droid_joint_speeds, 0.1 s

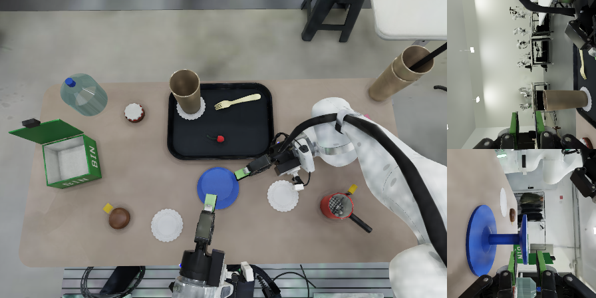R joints 9 32 1 -115 77 85 124, 440 -56 82, -41 91 -3, -1 3 100, 30. L joints -56 -16 -14 -154 112 112 -53, 359 17 245, 98 -19 0, 0 0 -100, 24. Camera 314 -17 875, 25 1 -97, -1 -100 -1

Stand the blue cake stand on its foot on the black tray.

[0.08, -0.02, 0.11, -0.07, 0.12, 0.15, -0.02, 0.66, 0.00, 0.00, 0.00, 0.00, 0.00, 0.00, 0.00, 0.72]
